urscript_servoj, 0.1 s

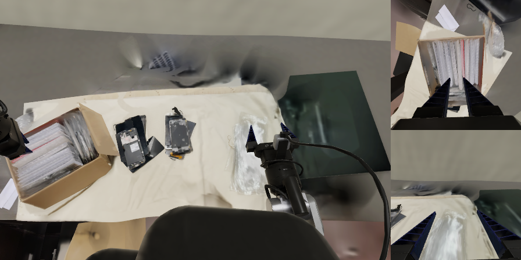R joints 12 -15 9 -110 -9 12 -87, 442 -218 110, 96 14 -23, 15 -99 1, 103. L joints -17 71 4 -83 64 101 -31, 307 540 161, -8 14 -99, 84 55 1, 34. Camera 146 8 871, 33 2 -94, 6 -100 0
servoj([0.2010, -0.2583, 0.1648, -1.9148, -0.1512, 0.2141, -1.5257]) # right
rq_move(0) # right
servoj([-0.2962, 1.2384, 0.0702, -1.4540, 1.1111, 1.7670, -0.5365]) # left
rq_move(171) # left

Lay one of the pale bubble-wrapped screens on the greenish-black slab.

servoj([-0.3045, 1.2395, 0.0728, -1.4213, 1.1149, 1.7697, -0.5438]) # left
rq_move(174) # left
